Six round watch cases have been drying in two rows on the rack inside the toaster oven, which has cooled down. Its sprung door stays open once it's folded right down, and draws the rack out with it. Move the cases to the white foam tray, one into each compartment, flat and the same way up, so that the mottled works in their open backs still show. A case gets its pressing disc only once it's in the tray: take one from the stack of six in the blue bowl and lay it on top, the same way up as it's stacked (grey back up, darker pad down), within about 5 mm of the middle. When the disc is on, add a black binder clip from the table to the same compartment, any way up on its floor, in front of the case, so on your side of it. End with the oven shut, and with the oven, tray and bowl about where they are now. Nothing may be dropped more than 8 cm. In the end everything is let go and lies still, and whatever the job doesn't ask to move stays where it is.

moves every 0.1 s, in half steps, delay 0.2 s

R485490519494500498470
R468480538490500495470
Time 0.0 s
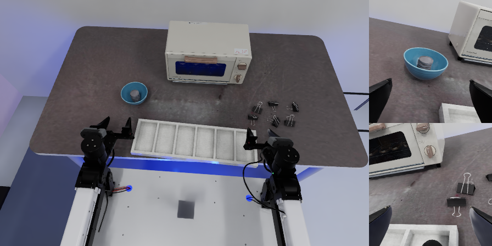C561 R574693350484523596595531508088 L439688352519511598597484483088

R464460550494504494483
R467454554496508494500
R467460554492508494500
R465464552490506495500
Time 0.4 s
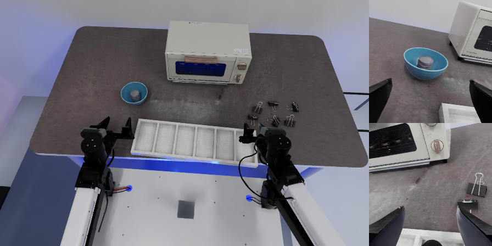C561 R566690357484533593596528507059 L439688352519511598597484483088

R464466550490504495500
R462468550488504495500
R462474548486504493500
R462476546486504493500
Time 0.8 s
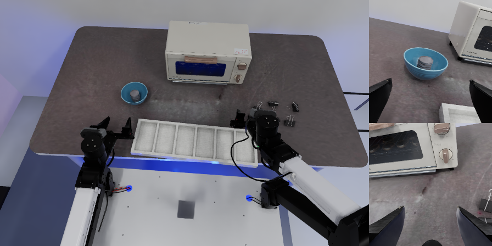C561 R559683367486540591597524504059 L439688352519511598597484483088

R464478546486504493500
R464478546484504493500
R464478546484504493500
R462478544484504493500
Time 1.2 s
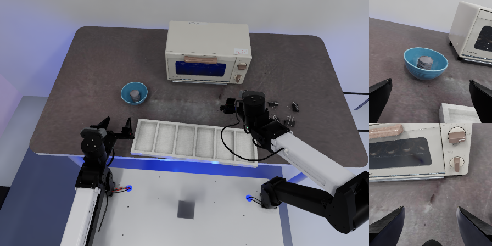C561 R551678376489549587598520501059 L439688352519511598597484483088

R462480544484504491500
R464480544484504491500
R464482544484504491500
R464482544484504491500
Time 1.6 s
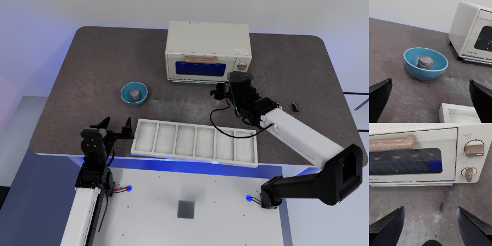C561 R543672385492557582599516498059 L439688352519511598597484483088

R462482544484502491500
R464482544482502491500
R464484544482504491500
R464488540481504489500
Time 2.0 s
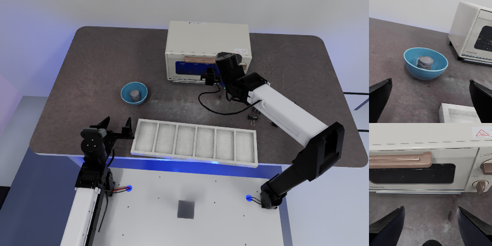C561 R535666394495564576599512496059 L439688352519511598597484483088

R479498521488502491500
R485500519488502493500
R481494525490504493500
R479498525490504493500
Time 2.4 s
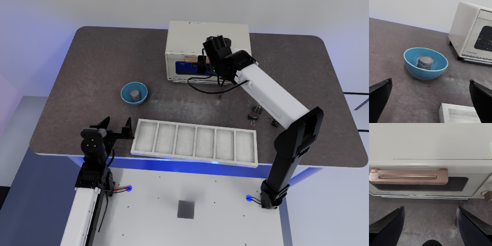C561 R529662400498570571600508495059 L439688352519511598597484483088

R489506513490502493500
R493506510492502494500
R491504512494502494500
R491506512494502494500
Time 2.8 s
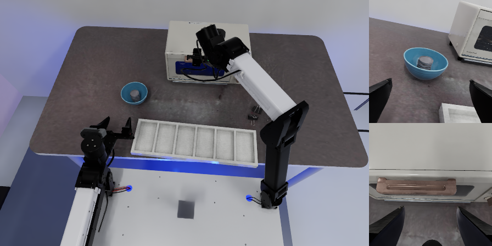C561 R526659404500573568600506493059 L439688352519511598597484483088

R493508510492502494500
R493506510494502494500
R492508508494502494500
R492510508494502494500
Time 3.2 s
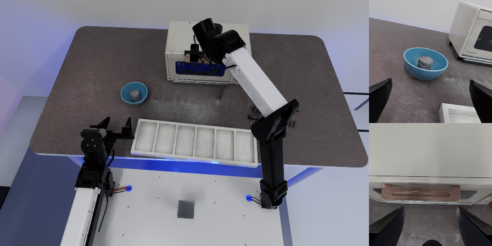C561 R524658407501574567600505493059 L439688352519511598597484483088

R496512504494502496500
R500514500494502496500
R500514500
R500516500
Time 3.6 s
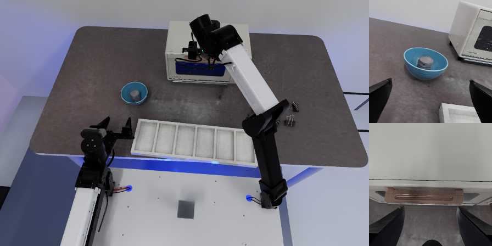C561 R523657408502576565600504493059 L439688352519511598597484483088

R500516502
R500512502
R498506502
R500506502
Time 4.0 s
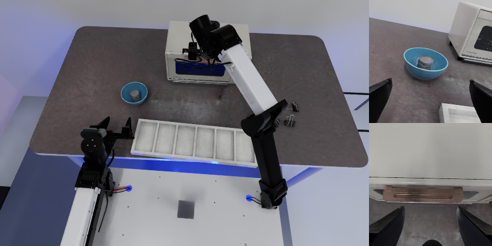C561 R523658408502576564600503492059 L439688352519511598597484483088

R500504500
hold
hold
hold
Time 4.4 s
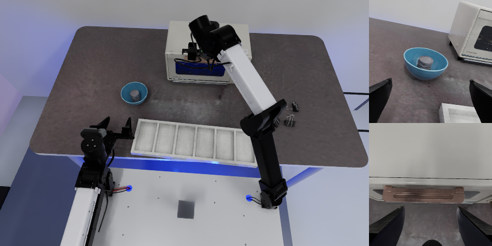C561 R523659408503577564600503492059 L439688352519511598597484483088

hold
R501520516
R502538534
R502546546
R500544548500500502500
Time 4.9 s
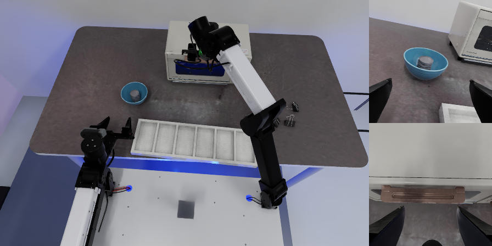C561 R523663410504577564600502491059 L439688352519511598597484483088

R496540530496498502500
R495536514492498502500
R496528506492498502500
R498530502490498503500
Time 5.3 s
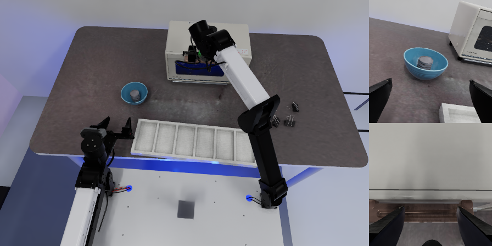C561 R524671416504578562600502490059 L439688352519511598597484483088

R499526488488498501500
R497528476484498501500
R498532464480498501500
R498534454480498501500
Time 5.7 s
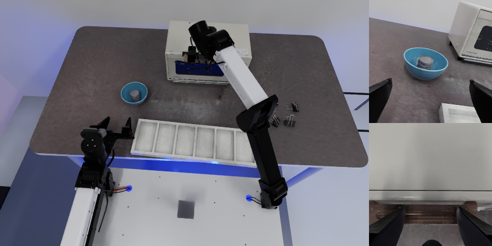C561 R523672416504580560599503490058 L439688352519511598597484483088

R495544434484498501500
R494552422490498501500
R494558422502500500500
R494560430514500499500
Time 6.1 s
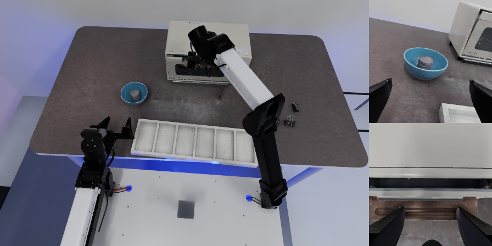C561 R523675406504581559600502491058 L439688352519511598597484483088

R495566438520500501500
R493566444524500501500
R494544454514500501500
R494518460
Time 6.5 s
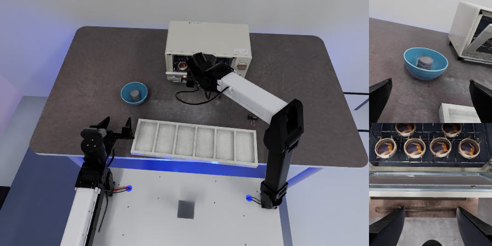C561 R523684393504572569600502491058 L439688352519511598597484483088

R495476490498500504500
R499442514494500502500
R504436536
R508454542
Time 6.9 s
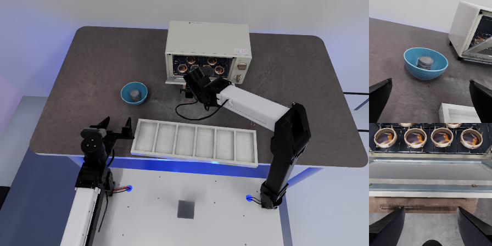C561 R521681391504572570600503491058 L439688352519511598597484483088

R504498542
R504528542
R498550506
R495548474
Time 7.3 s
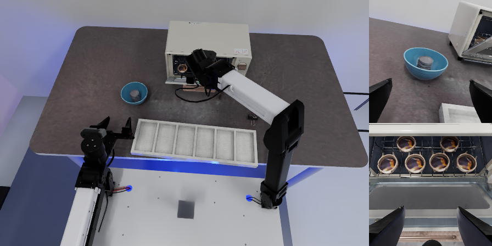C561 R523679399505574567599502490058 L439688352519511598597484483088

R490546456
R490546454
R492550460
R494552466
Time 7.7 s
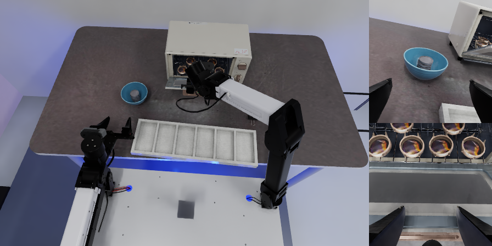C561 R523691392505575566600501491058 L439688352519511598597484483088

R499552476504500504500
R501552482506498506500
R526516499512486505500
R547478514516474507500
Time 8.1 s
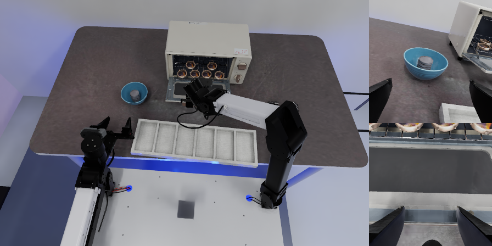C561 R523703385504575566600501492058 L439688352519511598597484483088

R557456523520468509500
R555460521520464507500
R549460518518460503500
R547454520520460503500
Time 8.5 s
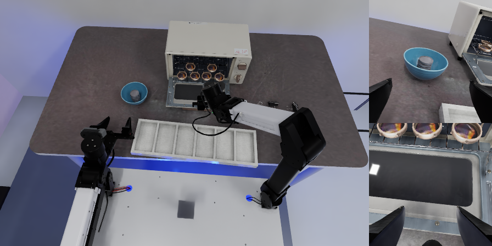C561 R535700387491568573600505507058 L439688352519511598597484483088

R541444520520458505500
R537440518520458503500
R531434518520458503500
R527434517518460503500
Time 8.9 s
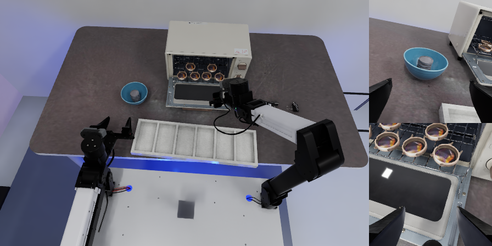C561 R546692392474560576596505529058 L439688352519511598597484483088

R510456509512472503500
R498478500508484502500
R492492494504492502500
R494492496
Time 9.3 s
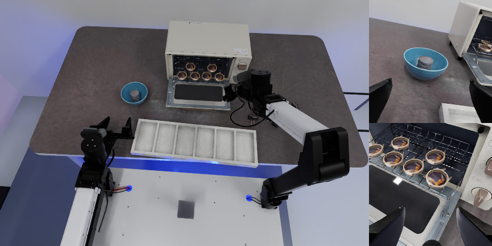C561 R549684395462554575590503544058 L439688352519511598597484483088

R496488500
R496488500504496502500
R496492500
R498494500
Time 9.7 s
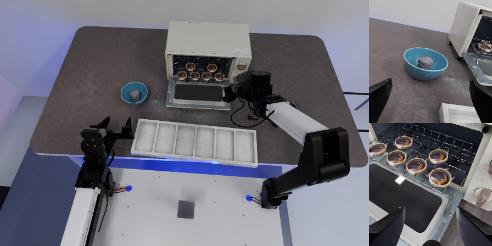C561 R549684394461554575589503545058 L439688352519511598597484483088

R498496500
hold
hold
hold
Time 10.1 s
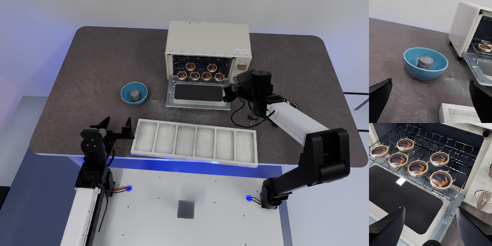C561 R549683394460553575589503545058 L439688352519511598597484483088

R498500506496502500500
R497502518490508499500
R494510534480518497500
R494518544472528495500
R492524546468536494500
R492528542468538492500
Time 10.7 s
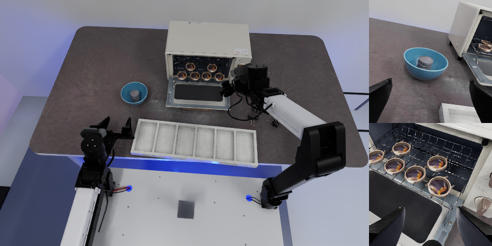C561 R546683401466559573592506538058 L439688352519511598597484483088

R494528536469538490500
R497528526473536489500
R499524516479530489500
R502520508486522491500
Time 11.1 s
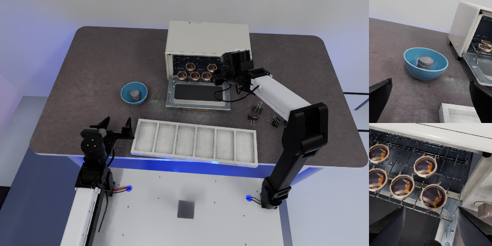C561 R544685409484572567598506517058 L439688352519511598597484483088

R508514500492512494500
R508510498494506496500
R506508498496504496500
R506508500
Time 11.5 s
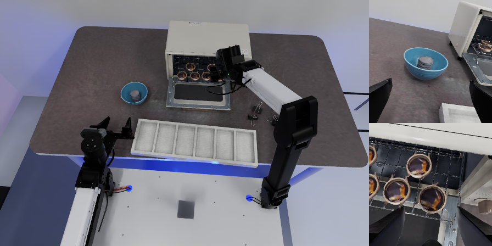C561 R543687409491576564599504509058 L439688352519511598597484483088

R506510498
R506510498
R504506498
R502506498
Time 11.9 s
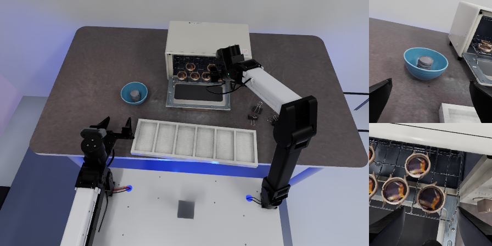C561 R544687410493577564600503508058 L439688352519511598597484483088

R502504498
hold
hold
hold
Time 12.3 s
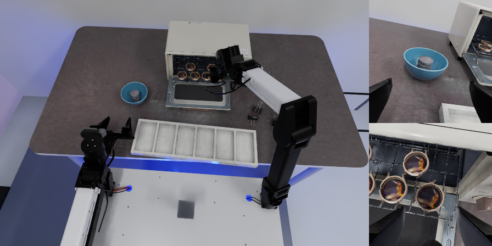C561 R544688409493577563600502508058 L439688352519511598597484483088

hold
R499518514
R499538526
R498546534
R498538534
R494530532
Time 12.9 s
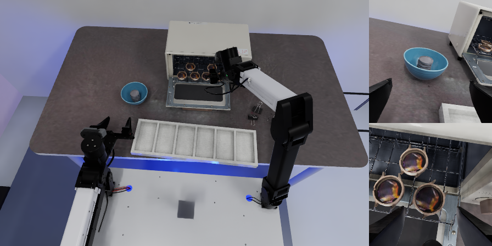C561 R544694412495578562600502507058 L439688352519511598597484483088

R494522530
R495510518504498502474
R494502508502498502474
R496498504502498502486
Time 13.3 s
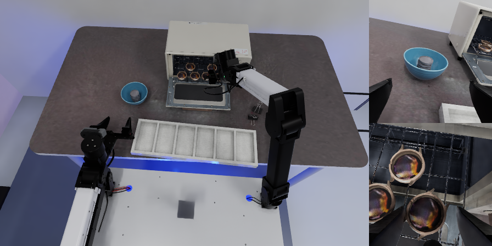C561 R544700417495578563600502506046 L439688352519511598597484483088

R496498504502498502489
R496498504502498502489
R496498502500498502489
R498476496
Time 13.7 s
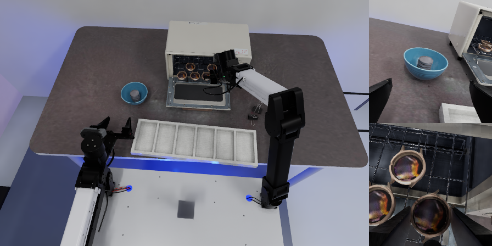C561 R544700417494577563600502507044 L439688352519511598597484483088

R501454490
R503438482
R503434478
R501460482
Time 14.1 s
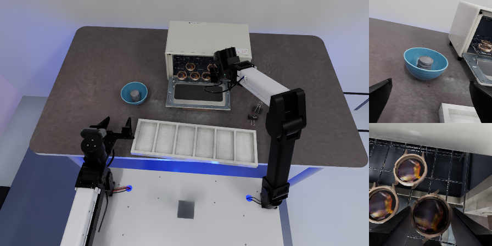C561 R544693416493577563600503507044 L439688352519511598597484483088

R499484490
R500498496
hold
hold
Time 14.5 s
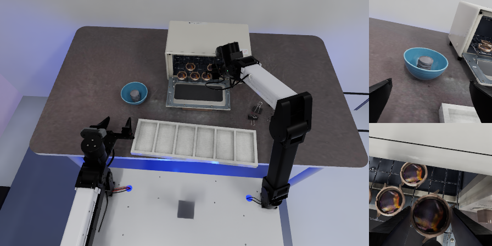C561 R544689414493577563600503507044 L439688352519511598597484483088

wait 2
R500498494
R505496478
R514496453498504500490
R519494433496508500490
R526498415494510500490
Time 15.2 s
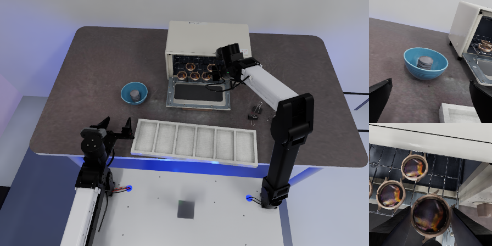C561 R545688409493578562600502507044 L439688352519511598597484483088

R533508396492512500490
R540516384492512500490
R544526376492514500490
R548534373492514500490
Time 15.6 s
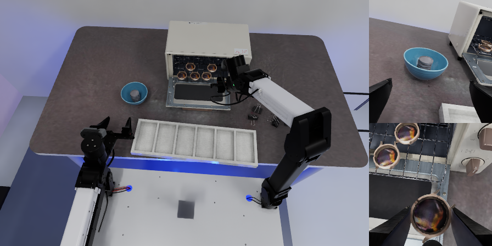C561 R551689389497581559600503502044 L439688352519511598597484483088

R550542375492514500490
R548548383494514500490
R547552394494514498490
R541550406494512498490
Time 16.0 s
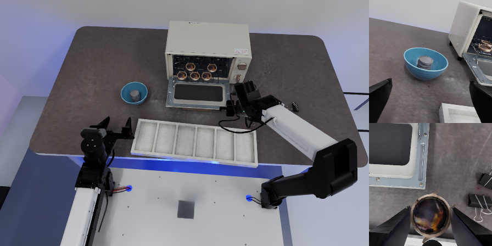C561 R559697364501584554600503494044 L439688352519511598597484483088

R536546424496510498490
R529538442498508500490
R520522467500506500490
R509508488
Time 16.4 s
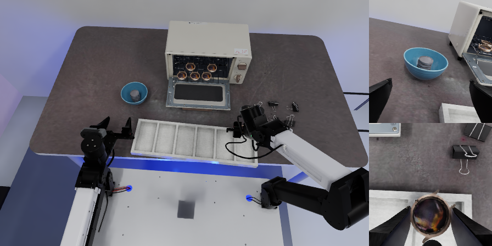C561 R566706348504586551599502488044 L439688352519511598597484483088

R504500498
hold
hold
R504498502
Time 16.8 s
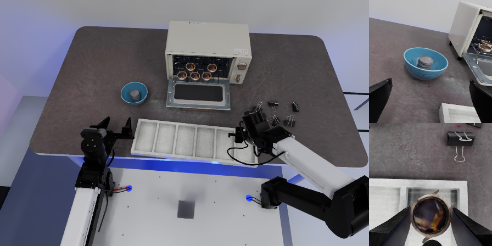C561 R567707346504586551599503488044 L439688352519511598597484483088

R504500500
hold
hold
hold
hold
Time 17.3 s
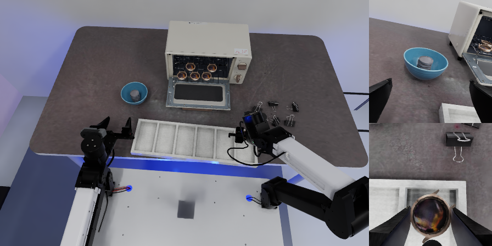C561 R567707346504586551599503487044 L439688352519511598597484483088

R502522500
R502546498
R500548498
R498534504
R498516506
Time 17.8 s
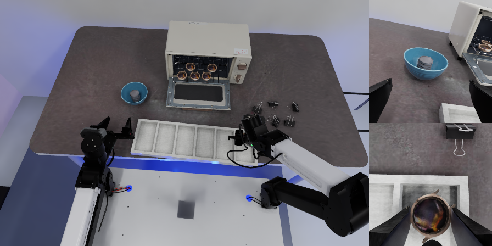C561 R568714345505586550599502487044 L439688352519511598597484483088

R498506504
R498500502500500500514
R500500500500500500509
R500476500500500500511
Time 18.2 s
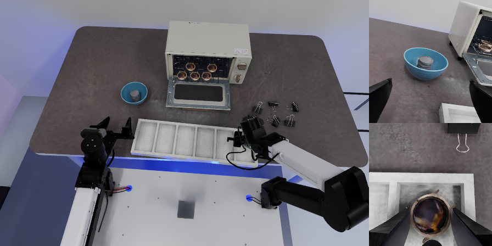C561 R567716346505586551599503486047 L439688352519511598597484483088

R500454500500500500505
R500442498
R502442492
R503466490494500498500
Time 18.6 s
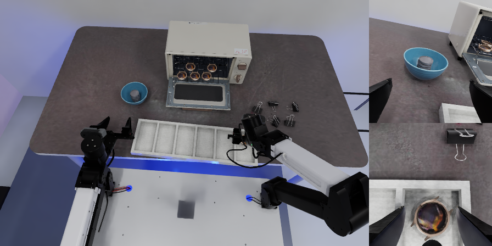C561 R567708347504585553599504486058 L439688352519511598597484483088

R504490492
R504504492
hold
hold
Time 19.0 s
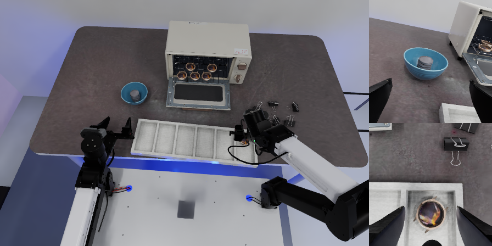C561 R567704346505585552599503486058 L439688352519511598597484483088

hold
hold
hold
hold
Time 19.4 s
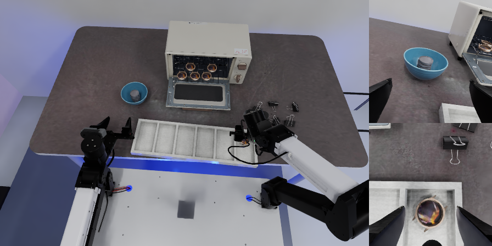C561 R568704346505586551599502486058 L439688352519511598597484483088

R492496506500498500500
R479486523502492502500
R456472548504482504500
R434460575508472506500
R415452596510464507500
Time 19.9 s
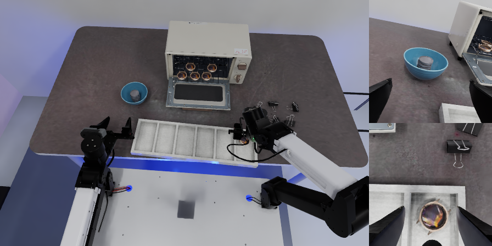C561 R564702350502586551599503490058 L439688352519511598597484483088

R399452611514458507500
R386454622516452507500
R378460626518450507500
R376470624520450507500
